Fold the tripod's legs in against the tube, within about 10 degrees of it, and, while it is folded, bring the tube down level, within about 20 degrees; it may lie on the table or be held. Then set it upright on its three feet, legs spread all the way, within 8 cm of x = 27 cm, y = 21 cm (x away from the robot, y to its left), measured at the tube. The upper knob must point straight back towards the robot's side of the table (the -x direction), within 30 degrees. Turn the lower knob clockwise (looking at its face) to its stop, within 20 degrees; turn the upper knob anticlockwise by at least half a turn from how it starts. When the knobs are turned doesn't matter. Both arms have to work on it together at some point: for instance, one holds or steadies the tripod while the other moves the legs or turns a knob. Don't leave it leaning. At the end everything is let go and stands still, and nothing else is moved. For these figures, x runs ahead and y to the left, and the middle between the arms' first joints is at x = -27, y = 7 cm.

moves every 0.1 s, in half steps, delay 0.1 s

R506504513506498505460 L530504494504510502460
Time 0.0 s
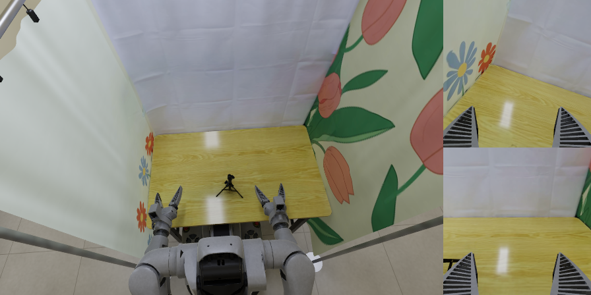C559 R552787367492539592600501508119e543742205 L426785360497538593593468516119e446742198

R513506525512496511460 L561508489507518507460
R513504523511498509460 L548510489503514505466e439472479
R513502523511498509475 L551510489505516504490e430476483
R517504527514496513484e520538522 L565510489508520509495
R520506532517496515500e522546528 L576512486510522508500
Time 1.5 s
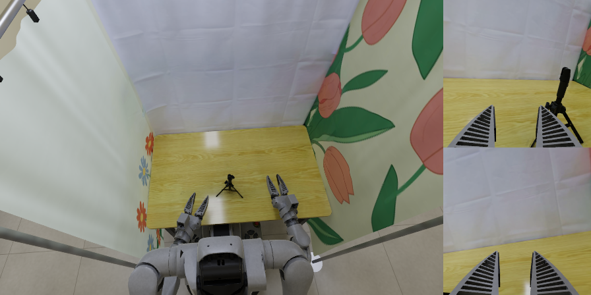C559 R560792382476509597595522522049e548763221 L467792354532520593594484471064e428742198

R504496502 L564504504513518505500
R503498501 L577506505515520507500
R503498501 L547502504511512505500
L544502511512512504500
L555504516513516505500
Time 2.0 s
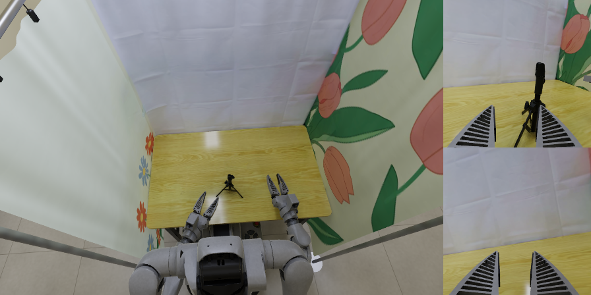C559 R560791383476508597595522522049e549764222 L482794355543513589590492457064e425750204

L556502517513516505500
L545500515512512504500
L531500510508508502500
L524500513504504502500
L522498514
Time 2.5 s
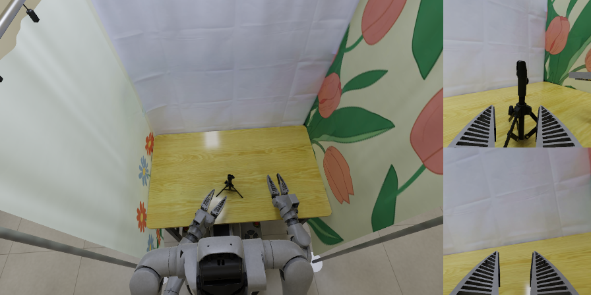C559 R560791383476508597595522522049e549764222 L491795358551508586586498449064e424758210

L516502516
L512504514
L510504510
L507502510502502499500
L507502510
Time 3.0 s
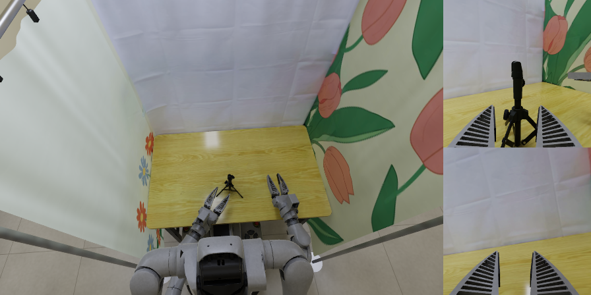C559 R560791383476508597595522522049e549764222 L494796361551507586586499449064e426761213

L510500510
L511498509
L508500504
L504502502
hold
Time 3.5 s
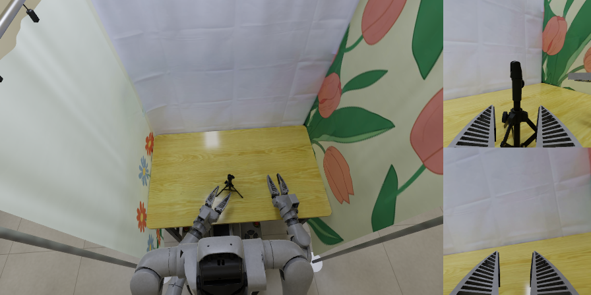C559 R560791383476508597595522522049e549764222 L496796363552507585585499448064e426763215

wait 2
L515500521499500503486
L527500542499500503486
L529496556502498499494
L527498557
L523500547
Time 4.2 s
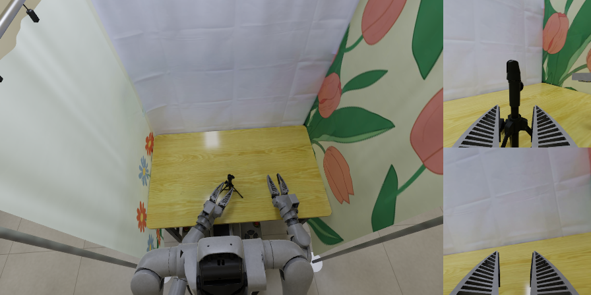C559 R560791383476508597595522522049e549764222 L502797371552507585586499448049e429768221

L516498537
L510500522
L505500514
L502500506500500500460
L501500502500500500460
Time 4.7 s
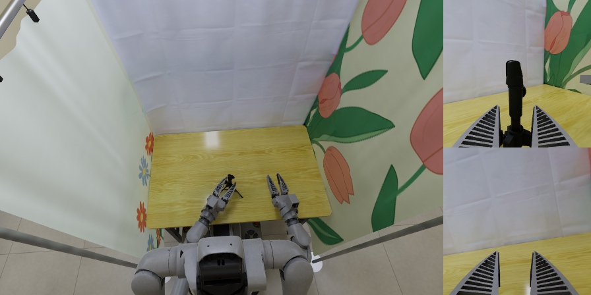C559 R560791383476508597595522522049e549764222 L504797377551507585586499448029e432772226

L500500500500500500471
L500500500500500500482
L500500500500500500482
L500500500500500500482
R491492494496496505500 L500492500
R482484488491492511500 L500484500
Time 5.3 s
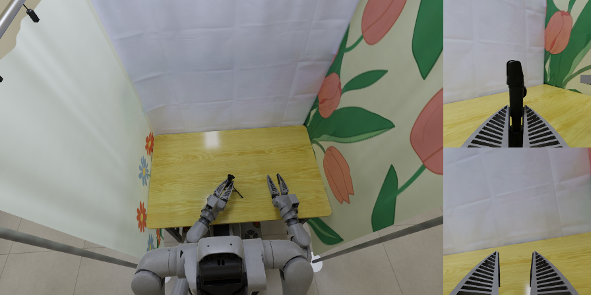C559 R560791383475508597595523522049e549763222 L504796377551507585586499448019e432772226

R464480476484486519500 L500476500509502513490
R453476467477484523500 L500472500517502525490
R446474464473482524500 L496468501520502530490
R446476464473482524500 L496462501523502530490
R443476467473482524500 L494464502523502530490
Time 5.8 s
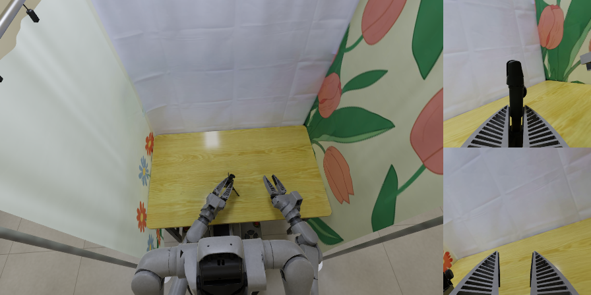C559 R551782376460518590584547528049e558760219 L503792377551507586583524449019e428772226

R444478468472484522500 L495464503523502530490
R442478469470484520500 L491466504523502530490
R441476471470484520500 L488466504523502530490
R439478472469486519500 L482472505523502530490
R439480472469486519500 L478476508523502530490
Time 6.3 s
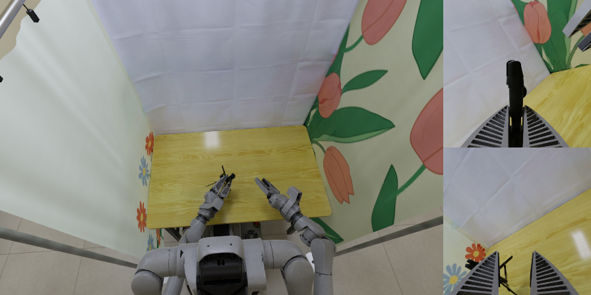C559 R537775369445529578567571521049e571762225 L501786378550505586571555455019e422771228

R439484474470486516500 L478480508522502531490
R444490478469486514500 L477482509522502531490
R442492487467488513500 L475486510522500531490
R445498492469490512500 L478490508522500528490
R463506492480492506500 L488492504515502519490
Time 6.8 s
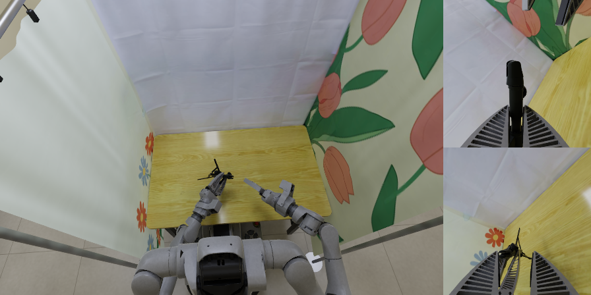C559 R523770365433537564554584507049e589760235 L495785380549504587553577466019e416771230

R469510497482494505500 L490498502511502516490
R464510501480494506500 L488496504511502516490
R469510504482496505500 L488498504510500515490
R475508503486496505500 L491498504509500513490
R483508500492496503500 L494496502507500507490
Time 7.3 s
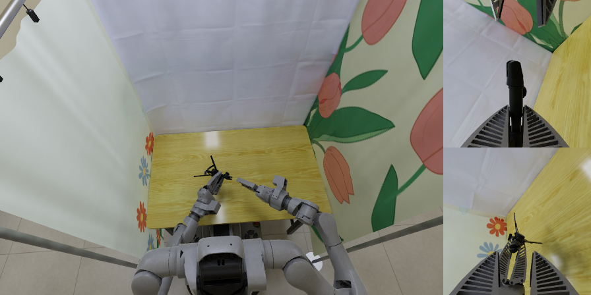C559 R514771365427542554547588494049e600756244 L492785381549503587540588474019e412770231

R487508502493498500500 L494496502506500505490
R487508502491498501500 L496498501505502507490
R487510502492498503500 L494496502505502507490
R490510502492498503500 L496496501505502507490
R490508502494498502500 L497496499506500505490
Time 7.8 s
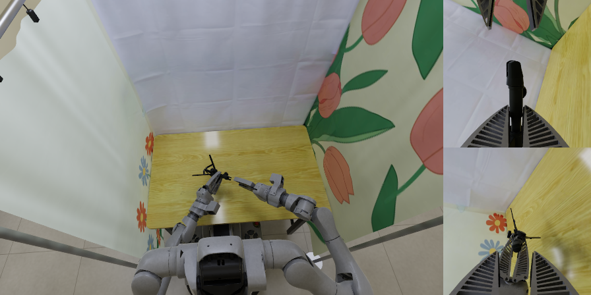C559 R511772366425544550545589490049e604755249 L491786381549503587535591477019e411770232

R491510501493498500500 L497496502506500505490
R493508500493498500500 L498498501503502505490
R494508499 L500494500
R496506498 L500496500
R498506497 L502496499
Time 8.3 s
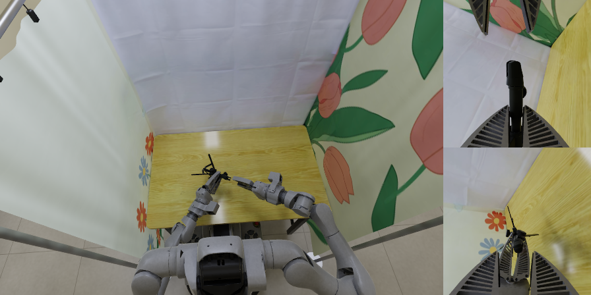C559 R510772367425545548545589488049e606754253 L490786382549503587533592479019e410770232

R498506497 L502496499
R498506497 L502496499
R498506497
R501504497
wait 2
R484512511500500500491
R468522524500500500491
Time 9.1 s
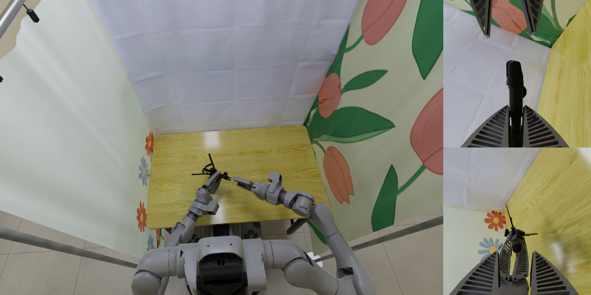C559 R508775367424546547545588486045e606754254 L490785381550502587532592479019e410770233

R463520535502500499495
R463518535
R472512529
R479508526
R486504519
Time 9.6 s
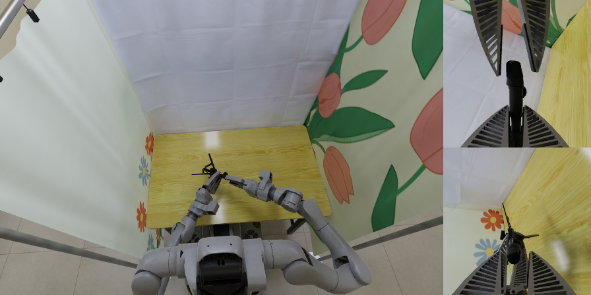C559 R500780372424546546545588486039e607755262 L490785381550502587532592479019e410770233

R495498513
R497498507502500499461
R501498504502500499461
R502498503502500499479
R502500503502500499479
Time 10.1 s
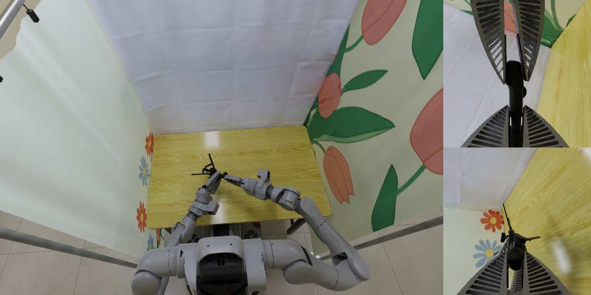C559 R499780374424546547545588487022e607756264 L490785381550502587532592479019e410770233

R502500503502500499479
L500500500500500500524
L500500500500500500524
L500500500500500500520
R497496499
R497496499
hold
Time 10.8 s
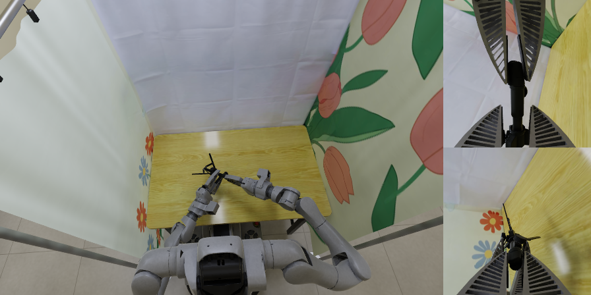C559 R499781375425546547546588487022e607755265 L490785381550502587532592479040e409769232

hold
L496500491501500502500
L489500481502500503500
R499500498531480481490 L487502470510500518500
R499500498565460460490 L485502464515502529500
R499502496576452452490 L485502461516502530500
R498500494575450453490 L487502460517502532500
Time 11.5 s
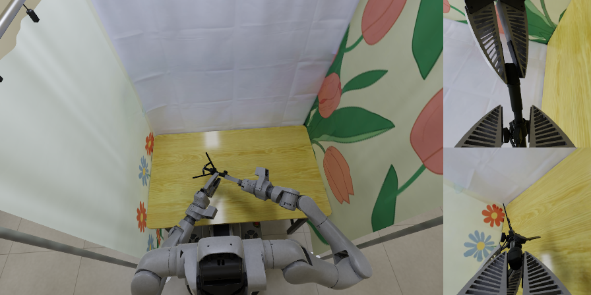C559 R499780375425545548561576522022e608754267 L488784376550502587518598488040e406765229

R496500491573450452490 L488502462517502532500
R497500492569456455490 L489500466517500527500
R494500492544472472490 L491502477510500518500
R496502491534476479490 L495502482507500514500
R499500498539474475490 L497498482509500516500
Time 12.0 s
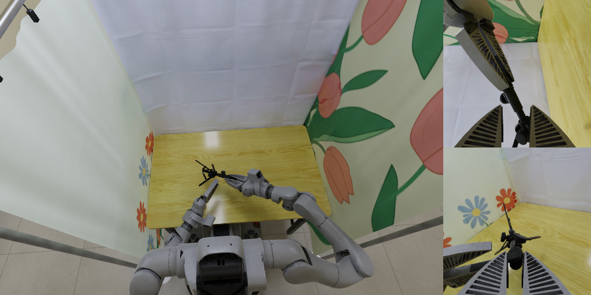C559 R499780375425546547561524575022e610752268 L486784368551502586495600501040e402759224

R498500497536476478490 L497496482509498516500
R497500495531480481490 L497496485508498512500
R498500497519488489490 L499498488505500507500
R498500497523486487490 L500500490503500505500
R500498500534480479490 L502498492506500508500
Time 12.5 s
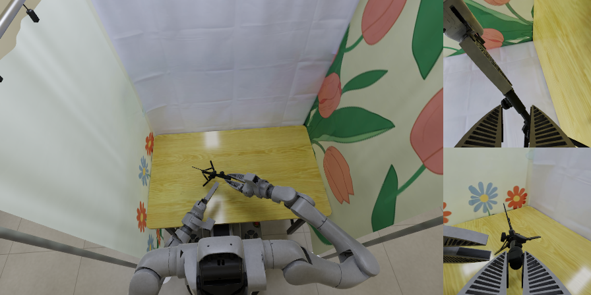C559 R499779375424546547549492587022e613748267 L486783365552501586484598508040e401756221

R497500495537476477490 L503498491504500509500
R495502493536476478490 L504496488504500509500
R499502496523484487490 L502500492
R502502499539474475490 L498502497
R503502501566460459490 L499502498
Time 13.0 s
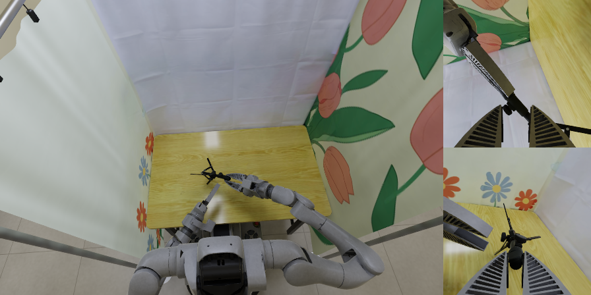C559 R498779375425546547523452585022e615743266 L487783363552502585477597512040e400755220

R497504492575452453490e506486498
R496506491573452452490e504492502
R498504494575454453490
R499502496575452453490
R499504496575452453490
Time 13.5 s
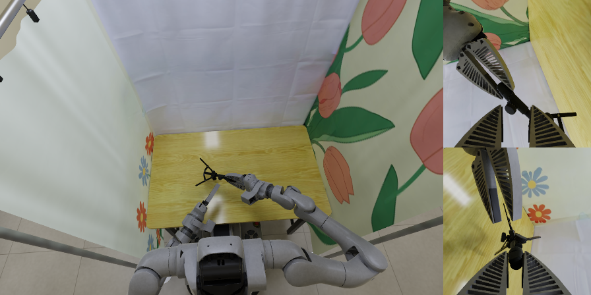C559 R498779374425546547469412537022e617739267 L487783363552502585477597512040e400755220

R498504497575452453490e499508513
R499504496541472474490e495514506
R498496501509494496490
R502498503
hold
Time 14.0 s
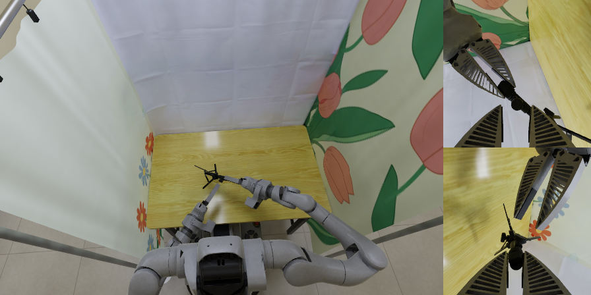C559 R498780373425547546444418491022e617739269 L487783363552502586477597512040e401756221

hold
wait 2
L511500519500498500495
L522502536500498500495
L518500541
Re492520498 L514498534
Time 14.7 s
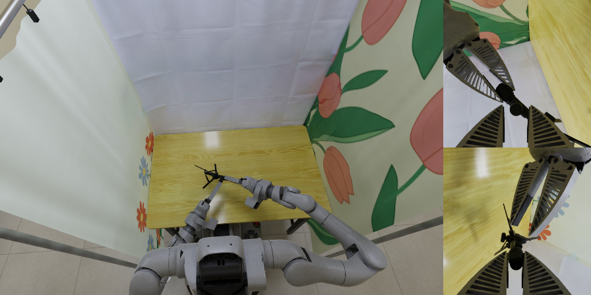C559 R498780373425547546444418491022e617740269 L490783367551502586477597511036e403759223

Re491524497 L510500522
R498496501 L508500512
L505502504500500500464
L504502502500500500464
L503502501500502500481
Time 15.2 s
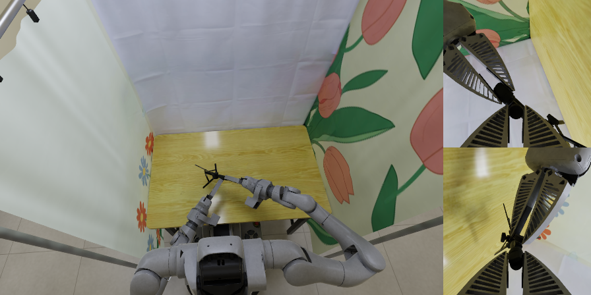C559 R498780373425547547444418492022e616742268 L491783370550502586477597511020e404762226

L501500502500502500481
L503500501500502500481
L503500501475500461490
L502500499453500421490
R498502497e492516498 L502502499447498410490
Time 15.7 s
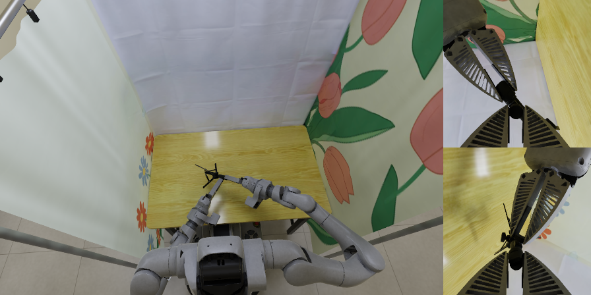C559 R498779374425546547444418491022e616743268 L491783371551502586506600494020e406763225

R498502497e492520498 L502502499447498410490
L502498499446498408490
R498498497 L502498499447500410490
R498500497 L502500499447500410490
R498500497 L502500499447498410490
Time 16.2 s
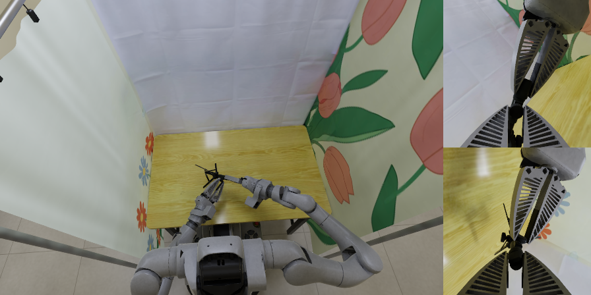C559 R498780374425547547444418491022e615745268 L491783370551502586575547454020e415764221

L500500500446498408490
L500500500445498407490
Re494514499 L500500500445498409490
Re492514498 L500500500445498409490
L500500500446498408490
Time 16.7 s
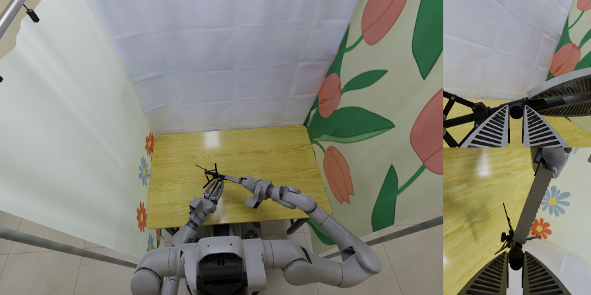C559 R498780374425547547444418492022e614745268 L491782371551502586580461454020e426764217

R498500497 L502500499445498407490
R498500497 L502502499445498407490
L502502499445498409490
L502500499446500408490
L501500502446500408490e542506512
